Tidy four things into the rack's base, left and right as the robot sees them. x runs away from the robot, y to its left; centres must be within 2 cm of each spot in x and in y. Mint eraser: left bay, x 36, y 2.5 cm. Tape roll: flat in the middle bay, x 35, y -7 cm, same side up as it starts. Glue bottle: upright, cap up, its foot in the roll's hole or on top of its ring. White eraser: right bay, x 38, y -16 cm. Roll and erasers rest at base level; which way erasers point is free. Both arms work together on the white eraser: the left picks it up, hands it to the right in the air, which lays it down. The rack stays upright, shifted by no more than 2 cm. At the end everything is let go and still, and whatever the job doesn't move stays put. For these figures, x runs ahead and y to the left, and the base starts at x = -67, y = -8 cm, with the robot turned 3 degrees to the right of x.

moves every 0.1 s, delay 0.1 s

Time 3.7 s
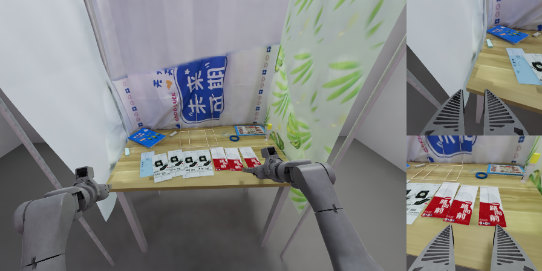C532 R562651405484565574598501521091e568605264 L388650374474567570594500535046e430607239 E500533

B522498502
B522498502
B522497502
B522497502
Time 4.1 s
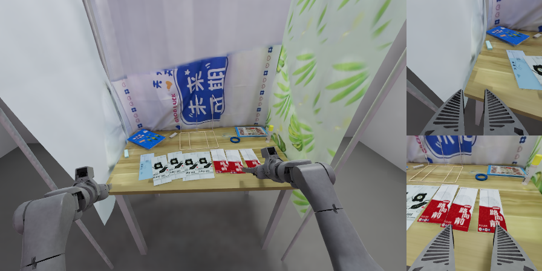C532 R560653407484565574598501521091e565607266 L385652377474567570594500535046e428609241 E500533

B522497502
B522497501
B522497501
B521497502
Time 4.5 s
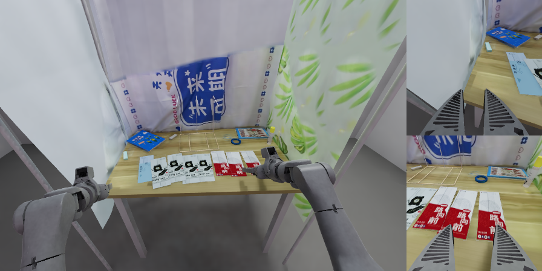C533 R563652404484565574598501520091e567606263 L388650375475567570594500534046e429607238 E500533

B521497502
B521497502
B522497502
B522497502
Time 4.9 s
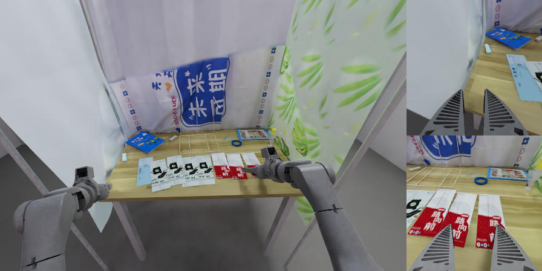C532 R563651405484565574598501521091e569605264 L388650374474567570594500535046e431607239 E500533

B522497502
B522497501
B522498501
B521498502
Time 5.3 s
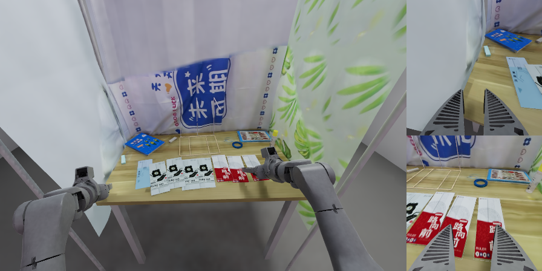C532 R562650406484565574598501521091e567604265 L387648375474567570594500534046e429606239 E500533

B521498502
B521497502
B522497502
B522497502
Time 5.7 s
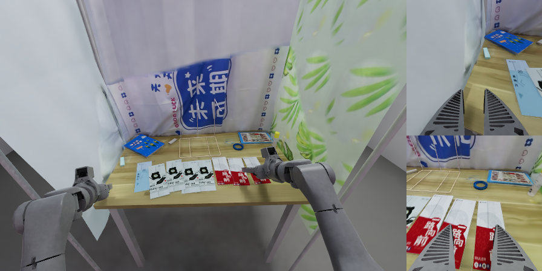C533 R564652406484565574598501521091e569606266 L389650376474567570594500535046e432607240 E500533

B522497502
B522497502
B522497501
B522497501
